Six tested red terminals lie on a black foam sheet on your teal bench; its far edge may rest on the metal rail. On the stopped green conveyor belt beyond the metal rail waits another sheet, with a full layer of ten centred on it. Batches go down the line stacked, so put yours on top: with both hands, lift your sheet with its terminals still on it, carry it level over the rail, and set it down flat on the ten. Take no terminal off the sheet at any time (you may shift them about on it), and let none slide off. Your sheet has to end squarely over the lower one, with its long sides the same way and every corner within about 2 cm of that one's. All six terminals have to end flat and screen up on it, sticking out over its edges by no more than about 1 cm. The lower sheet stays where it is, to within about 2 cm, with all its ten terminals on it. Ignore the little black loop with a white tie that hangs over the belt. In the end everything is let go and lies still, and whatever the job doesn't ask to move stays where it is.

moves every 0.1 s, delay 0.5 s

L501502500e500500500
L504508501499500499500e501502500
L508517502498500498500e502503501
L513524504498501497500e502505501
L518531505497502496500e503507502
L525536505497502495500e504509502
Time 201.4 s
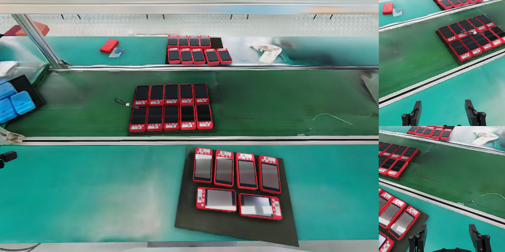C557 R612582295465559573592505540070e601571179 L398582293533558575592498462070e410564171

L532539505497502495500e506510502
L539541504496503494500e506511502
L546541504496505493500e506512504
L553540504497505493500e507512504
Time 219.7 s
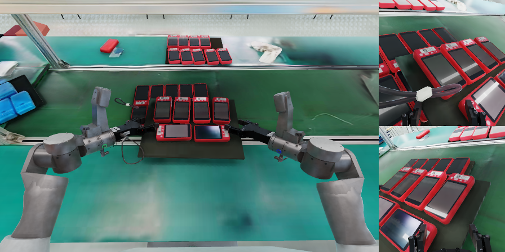C557 R537622338437543565578535552071e586603215 L464623340565542563576465446071e419602216

R469488506501494505500 L515486504502505495500
R469488506502494505500 L515485505502505495500
R469487506502494505500 L515486505502505495500
R469487506501494505500 L515486505502505495500
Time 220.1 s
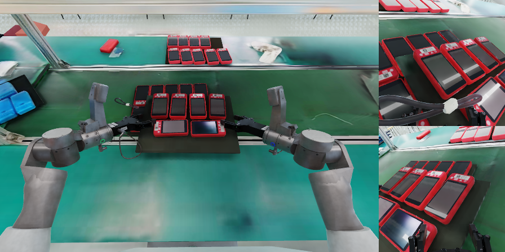C557 R534622344436542565577534553071e584604221 L461623344564542564577465446071e418602220

R469487506501494505500 L515486505502505495500
R469487506502494505500 L516487505502505495500
R469488506502494505500 L516487505502505495500
R470488506502494505500 L516487505502505495500
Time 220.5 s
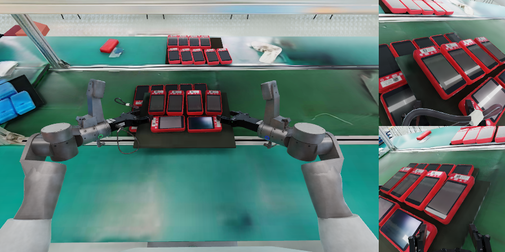C557 R531622348436542564577535554071e583605226 L458622348563542565578465447071e417602223

R473487501501494505500 L520487501502506495500
R473487501501494505500 L520487501502506495500
R471487504502494505500 L518487503502505495500
R469487505502494505500 L516487506502505495500
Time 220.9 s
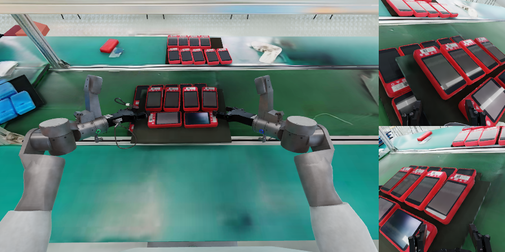C557 R527622354435542563576535555071e581605233 L455622353562542566578465448071e416601227

R468486505502494504500 L516487506502505495500
R468487505502493504500 L516487506502505495500
R468487506501493505500 L516487506503505495500
R469487506501494505500 L517487506503505495500
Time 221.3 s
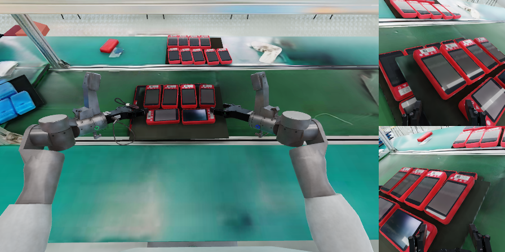C557 R525622358434542563575535556071e580605237 L453622356562542566579465449071e416601230

R471486500502494505500 L519487502502506495500
R471487499502494505500 L520488502502506496500
R470488501501494505500 L519489503502505496500
R469488502501494505500 L518489504502505495500
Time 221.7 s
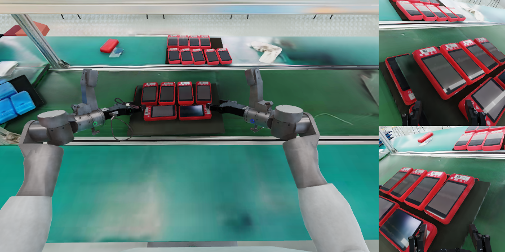C557 R523622362434542562575534557071e579604242 L450622360561542567579465450071e415601233

R469487502502494505500 L518489504503505496500
R472487498502494505500 L520488501503506496500
R472488497502494505500 L521490500502506496500
R472490497501494505500 L521492500502506496500
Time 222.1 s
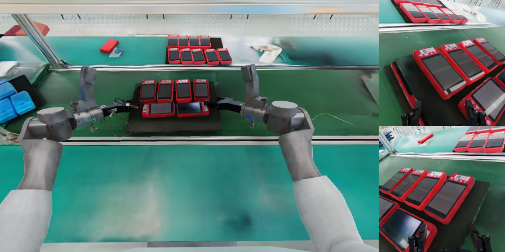C557 R520622367433542561575535557071e577604246 L447622363561542567579465451071e415600237

R472490497501493505500 L521492501502505496500
R472489497502493505500 L521491501502505496500
R473488495502494504500 L522490499503505496500
R474490493501495504500 L523492498503506496500
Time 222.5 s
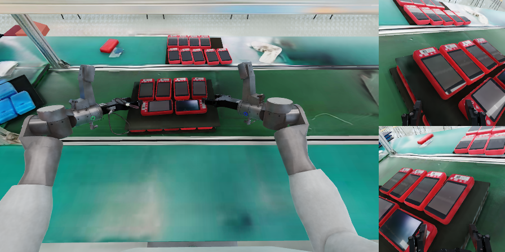C557 R519623369433542561574535557071e576603249 L446623365560542568580465451071e414599239

R474491493501495505500 L523493497502506495500
R474492493501494505500 L523494497501506496500
R474491494502494505500 L524493498502505496500
R475490494502494505500 L524492498503505496500
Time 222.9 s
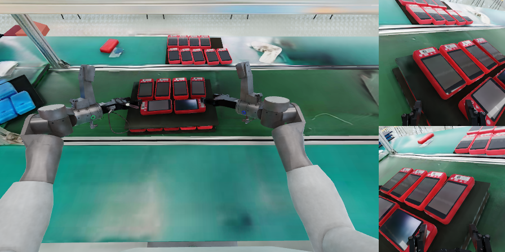C557 R518624371432542561574535558071e576602252 L445624367560542568580465451071e414599240

R475489493501495504500 L524491497502506495500
R475490492501495504500 L524492496502506496500
R475489492502495505500 L524492496502505496500
R475491492501494505500 L524492496502505496500
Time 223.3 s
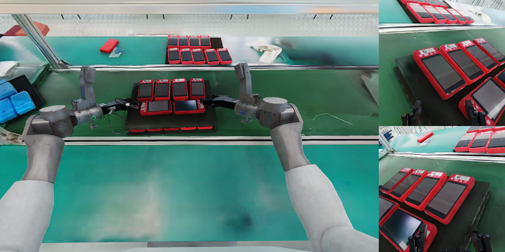C557 R517626372432542560574535558071e575602252 L444626367560542568580465451071e414599240

R475491492501494505500 L524493496502505496500
R475491491501495504500 L524493496502505496500
R475492490500495504500 L524494495501505496500
R475493490500495504500e500500501 L524495495501505496500
